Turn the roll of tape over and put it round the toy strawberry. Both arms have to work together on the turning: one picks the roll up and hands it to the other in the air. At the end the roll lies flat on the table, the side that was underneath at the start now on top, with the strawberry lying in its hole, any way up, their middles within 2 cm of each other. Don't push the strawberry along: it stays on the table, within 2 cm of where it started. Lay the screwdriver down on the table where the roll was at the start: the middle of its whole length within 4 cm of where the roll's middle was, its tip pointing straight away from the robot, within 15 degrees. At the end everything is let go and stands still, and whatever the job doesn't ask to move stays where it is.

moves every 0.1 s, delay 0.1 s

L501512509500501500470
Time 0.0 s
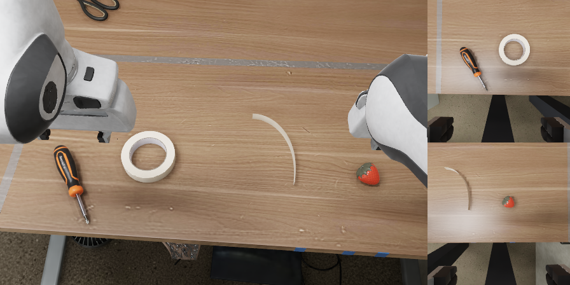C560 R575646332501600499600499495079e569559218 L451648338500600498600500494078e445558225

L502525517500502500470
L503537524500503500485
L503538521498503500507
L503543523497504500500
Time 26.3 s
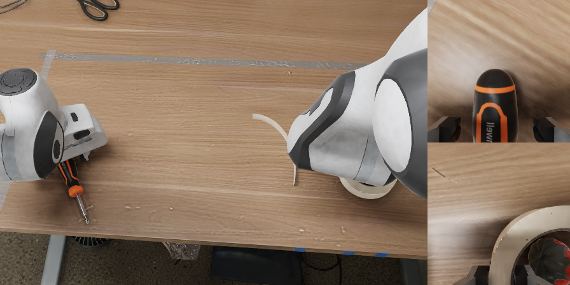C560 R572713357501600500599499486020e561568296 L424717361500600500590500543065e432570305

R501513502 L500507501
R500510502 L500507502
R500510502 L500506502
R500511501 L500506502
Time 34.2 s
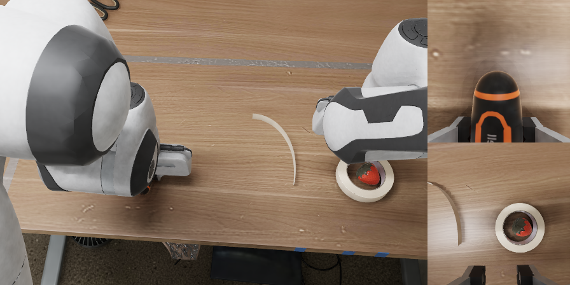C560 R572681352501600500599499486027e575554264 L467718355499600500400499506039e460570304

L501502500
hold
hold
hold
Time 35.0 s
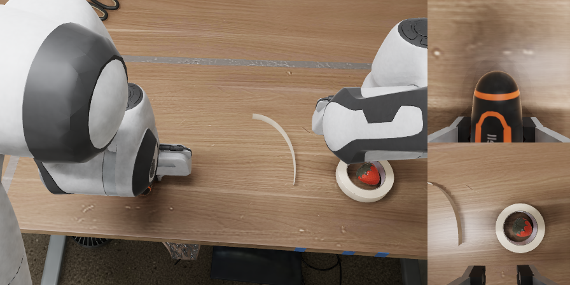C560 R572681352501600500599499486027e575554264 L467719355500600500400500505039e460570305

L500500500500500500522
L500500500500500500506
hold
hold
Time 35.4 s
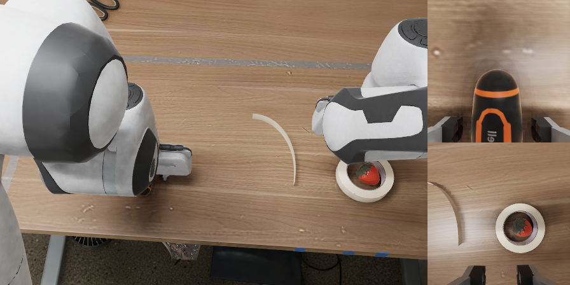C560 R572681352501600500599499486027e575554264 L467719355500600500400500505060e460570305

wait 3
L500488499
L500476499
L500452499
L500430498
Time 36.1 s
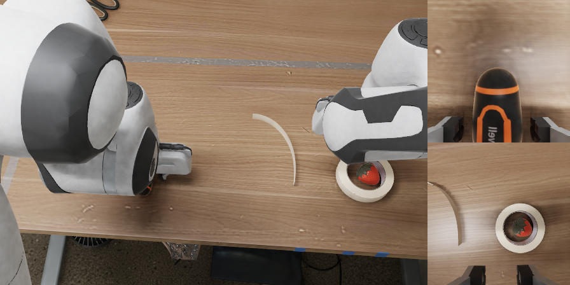C560 R572681352501600500599499486027e575554264 L467717356500600500400500505060e459569303

L500413495
L501428490
L501427485
L499451482
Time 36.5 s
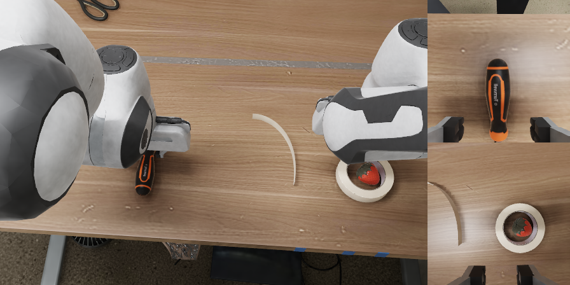C560 R572681352501600500599500486027e575554264 L467696359501600501400501507060e455559287

L499469483
L499485484
L499494485498498502500
L499498487498498502500
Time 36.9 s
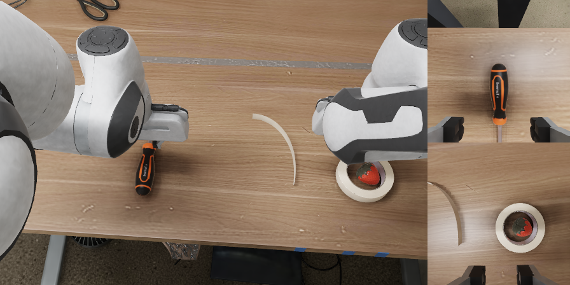C560 R572681352500600500599500486027e575554264 L467689358502600501400502507060e451556278

L499497489498499502500
L500496491
L500495494
L500495497
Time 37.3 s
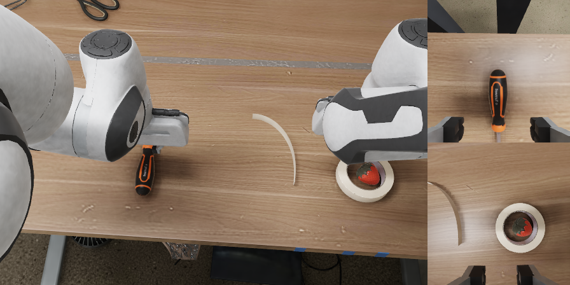C560 R572681352500600500599500486027e575554264 L467690356500600500400500506060e451555277

L500497499
hold
hold
L500502501
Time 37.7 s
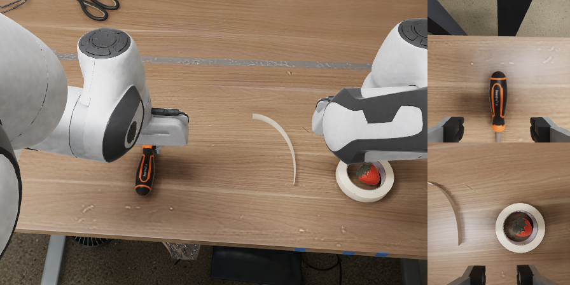C560 R572681352500600500599500486027e575554264 L467688355500600500400500505060e450555276

L500502501
L500502501
L500502501
L500502501
L500502501
L500502501
L500502501
L500502501
L500502501
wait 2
L500500502
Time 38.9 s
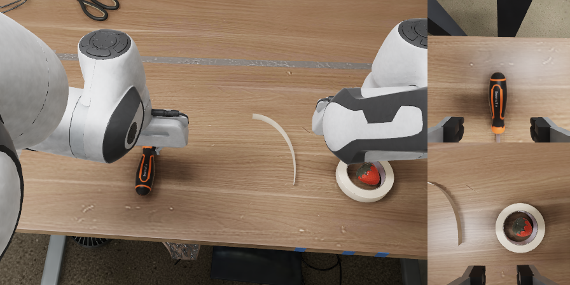C560 R572681352500600500599500486027e575554264 L467689355500600499400500505060e450555276

L500499502
L500499503
L500499503
L500499502
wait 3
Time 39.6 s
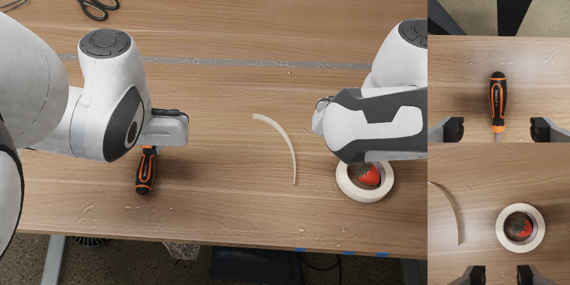C560 R572681352500600500599500486027e575554264 L467689355500600500400500505060e450555276

hold
hold
hold
hold
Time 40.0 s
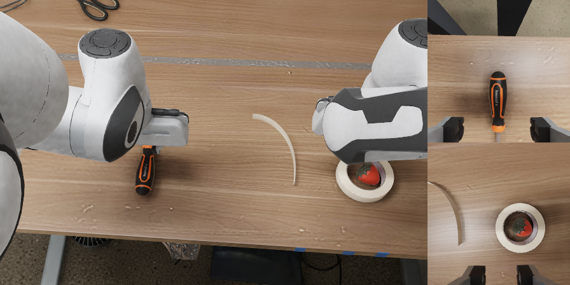C560 R572681352500600500599500486027e575554264 L467689355500600500400500505060e450555276

hold
hold
hold
hold
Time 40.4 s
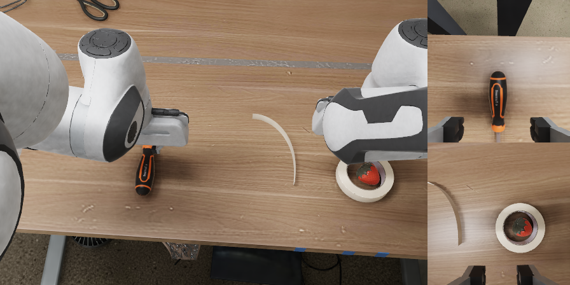C560 R572681352500600500599500486027e575554264 L467689355500600500400500505060e450555276

done
